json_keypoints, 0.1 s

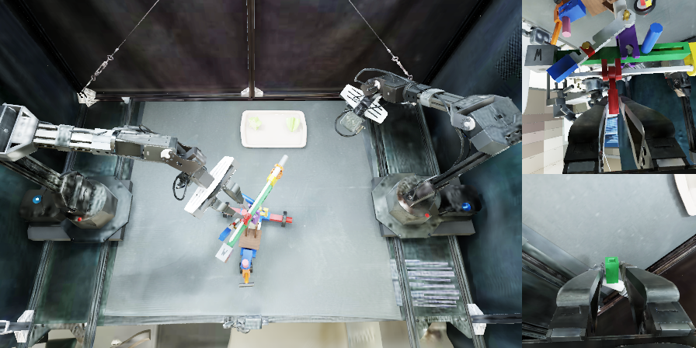R 295 -328 78, 16 13 -98, 59 78 20, 16. L -86 21 252, -36 -62 -70, 83 -56 7, 12. Camera -319 -5 974, 41 -2 -91, -2 -100 2
{"right": {"points": [275.2, -342.7, 195.4, 284.0, -341.7, 74.4, 305.1, -313.6, 81.4]}, "left": {"points": [-43.2, 95.5, 336.6, -73.0, 12.7, 253.5, -99.3, 30.3, 251.4]}}

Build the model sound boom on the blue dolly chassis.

{"right": {"points": [256.6, -335.4, 193.2, 271.5, -323.4, 74.3, 283.4, -308.0, 79.0]}, "left": {"points": [-43.0, 95.4, 336.6, -77.9, 15.9, 253.1, -94.4, 27.0, 251.8]}}
